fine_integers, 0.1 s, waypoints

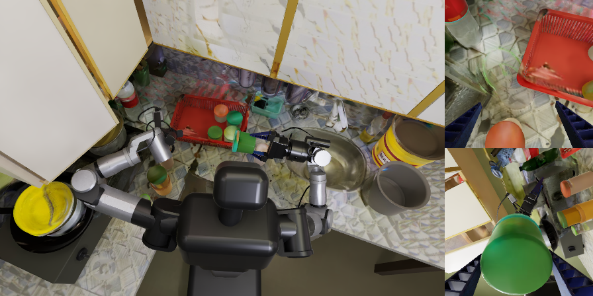R 341 -76 314, 17 98 5, -36 11 -93, 83. L 433 306 207, 67 13 -73, 20 -98 0, 102. Camera -193 20 1269, 47 1 -88, 5 -100 1
34147,-7573,31432,-14615,4138,1681,8263,43288,30634,20741,-28439,-2889,-11211,10210

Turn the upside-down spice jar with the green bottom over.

34262,-8763,31683,-14366,4467,1532,4190,43224,30591,20702,-28446,-3002,-11254,10340
